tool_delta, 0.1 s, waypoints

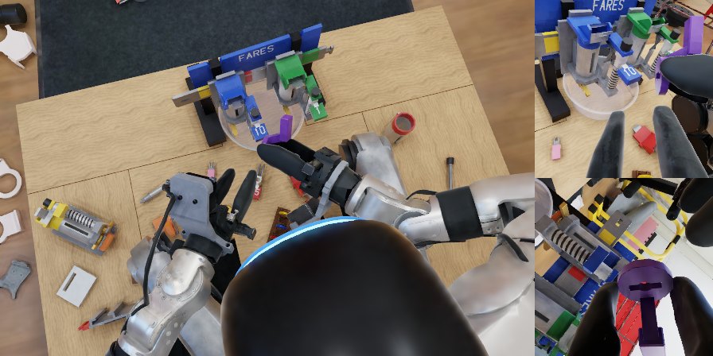R 8 559 176, -83 16 54, -44 -79 -44, 35. L -40 568 130, 37 33 87, 92 -26 -29, 21. Camera 942, 0 97 22, 100 0 0

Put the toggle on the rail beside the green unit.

R499500500501499501465 L500522503492500498499
